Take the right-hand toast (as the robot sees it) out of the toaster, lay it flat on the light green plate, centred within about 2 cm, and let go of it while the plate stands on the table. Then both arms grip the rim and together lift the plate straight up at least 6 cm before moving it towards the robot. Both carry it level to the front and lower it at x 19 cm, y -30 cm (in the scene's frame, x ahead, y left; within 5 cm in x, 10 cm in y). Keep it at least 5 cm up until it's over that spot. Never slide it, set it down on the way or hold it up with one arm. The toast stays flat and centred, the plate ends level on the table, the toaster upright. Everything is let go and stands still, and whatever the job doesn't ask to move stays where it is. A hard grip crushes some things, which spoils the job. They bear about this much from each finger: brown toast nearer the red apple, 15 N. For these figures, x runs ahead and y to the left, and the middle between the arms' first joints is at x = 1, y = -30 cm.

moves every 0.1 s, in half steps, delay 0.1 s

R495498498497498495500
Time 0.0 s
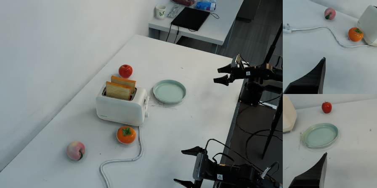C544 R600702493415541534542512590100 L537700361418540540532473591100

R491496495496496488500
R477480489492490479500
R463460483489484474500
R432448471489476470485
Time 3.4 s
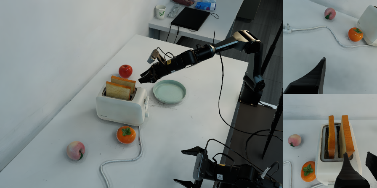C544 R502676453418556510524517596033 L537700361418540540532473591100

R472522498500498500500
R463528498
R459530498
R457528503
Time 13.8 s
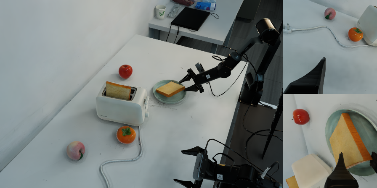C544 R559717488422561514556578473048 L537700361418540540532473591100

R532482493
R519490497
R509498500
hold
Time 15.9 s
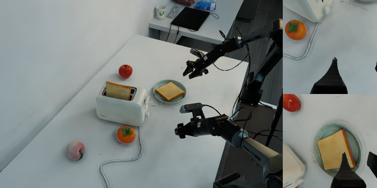C544 R563710501445583508582552523038 L547696403470582550595520524059

R497508530497460477486 L526512616463570525500
R495512527494460478494 L528518625465568528486
R494514523491458482500 L528518629468568529486
R493516517488458486500 L527524636469568533493
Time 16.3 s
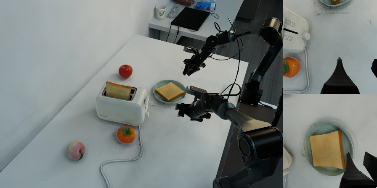C544 R563711506456590495581542542025 L551699424477587543592534481045

R494518514485458487500 L527528641470568535500
R493518508485462492500 L524540644471568536479
R494516505486466494500 L521550646474566537479
R495512503487472495500 L513560627475560535490
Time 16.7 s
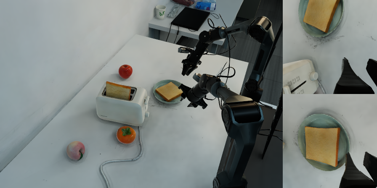C544 R562714508464591480572541556025 L555705450476589539569544443025

R496510500487476497500 L507566610476552532500
R496508500490484498500 L501556575478538524500
R496506500491488500500 L500546549483526520500
R496502500494494501500 L500526522490514512500
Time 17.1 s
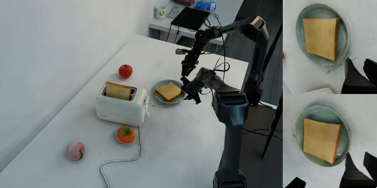C544 R562716507469591471566542562025 L556715466473589535547544423024

R496500500 L502510508494508505500
R495500503 L502502499
R495498503
R495498503 L503502496
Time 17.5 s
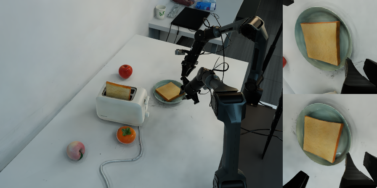C544 R562716507469590470565543563025 L555716467472589535543544421024

R496500502 L503502496
hold
hold
hold
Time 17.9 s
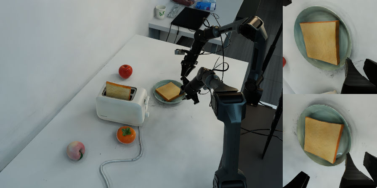C544 R561716508469590469565544562025 L555716466472590534543544421024

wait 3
R497506499 L497508504
R495514498 L496514506
R490530494 L490530512
R484544490 L486540516
R482552486 L482544522
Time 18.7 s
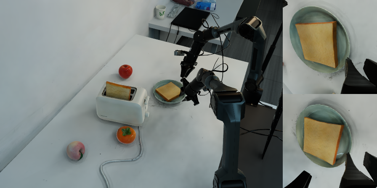C544 R560719507469589468565545562025 L556721467472591532542542419024

R483552484 L481542525
R486546485 L480534523507498501500
R487538486 L480528523507498501500
R490530489 L483516520507498501500
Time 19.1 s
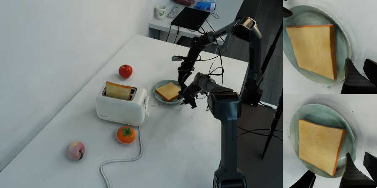C544 R557727505469589468565545561025 L554728469472590533542542420024

R494522492 L485516514
R499514494 L488508508
R502508495 L490502507
R502506495 L492498506
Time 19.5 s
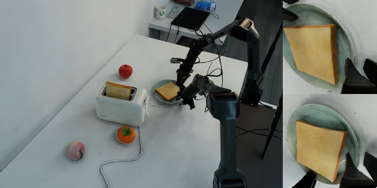C544 R556729505468589469565545561025 L553730470472590533542542420024

R502506495 L492498506
R502506495502500499492 L492498506503500501492
R503504496502500499492 L492498506504500500492
R502502499502500499487 L493498504503500501487
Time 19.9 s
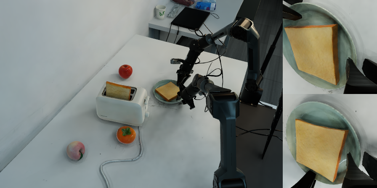C544 R557730504469590469565544562018 L553730471472590534543543420016

R500500500500500500489 L496500502500500500489
R500500500500502500492 L497502499500500500492
R500500500500500500495 L499502498500500500495
R500500500500502500495 L501502497500500500495
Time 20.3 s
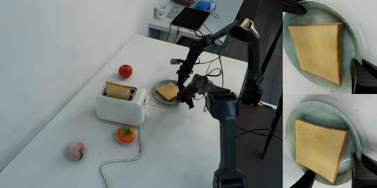C544 R556730504469590469564544563005 L552729471472589535543544421005

L501502497498500501495
R500500500500502500514
R500500500500502500496
R500500500500502500493
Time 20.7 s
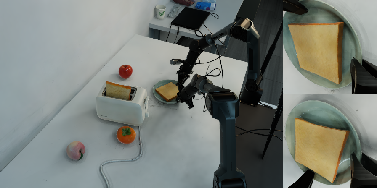C544 R557730504469590469565544562005 L552729471472589535543544421005

hold
L501502497498502501514
L502502499498502501496
L502502499498500501493
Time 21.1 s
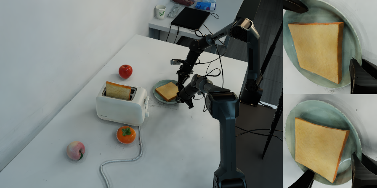C544 R556730504469590469565544562005 L551729471471589535542544421005

L502502499499500498495
L504502498499500498495
L504500500500500500495
R500496500 L502498499
R500494500 L502496499
R500482500 L503484501
R500472500 L503474501
R499452503 L502454499
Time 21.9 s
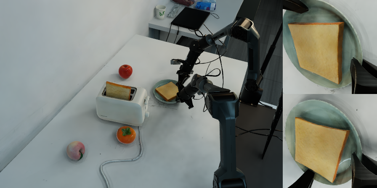C544 R557729504469590470565544562005 L551729472471589535543544421005

R498436501 L504438498
R496420502 L501422497
R498412501 L501412497
R502412495 L505414491
